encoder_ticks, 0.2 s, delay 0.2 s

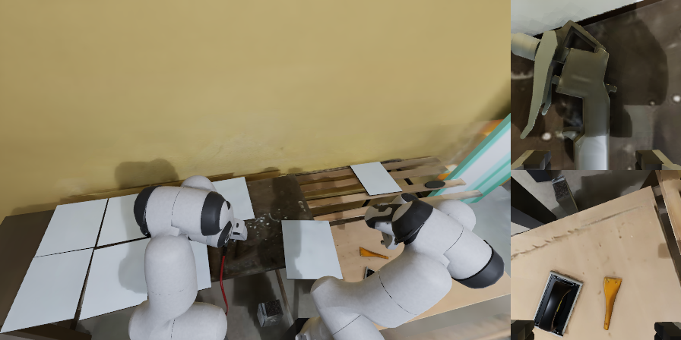R joints -62 26 19 -128 -20 151 -65, 401 -591 83, -2 -1 -100, 99 -13 -2, 78. L joints -5 22 -4 -151 8 172 35, 398 152 27, -2 0 -100, -12 -99 1, 56. Camera -110 48 1088, 67 -3 -74, -1 -100 3
1341,2346,2261,590,1824,3771,1304,78,1995,2296,2000,326,2138,4007,2452,56

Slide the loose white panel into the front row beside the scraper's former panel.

1341,2346,2261,590,1824,3771,1304,78,1991,2326,2014,325,2153,4043,2452,57
